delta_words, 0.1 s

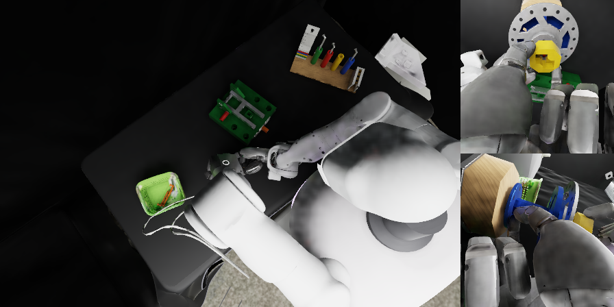R -7 1147 157, -71 34 -61, 44 -47 -77, 0, tips -36 -93 188, -35 -96 188, -22 -78 94, -2 -80 88, 17 -86 79. L -23 1050 147, -18 98 -7, -41 -1 91, 40, tips -54 72 192, -54 124 193, -27 82 91, -7 83 86, 12 89 76. Camera 1208, -1 98 20, 100 1 0

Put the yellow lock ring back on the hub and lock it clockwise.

R right 0t500500500i500500500 L down 2 close 40i500500500
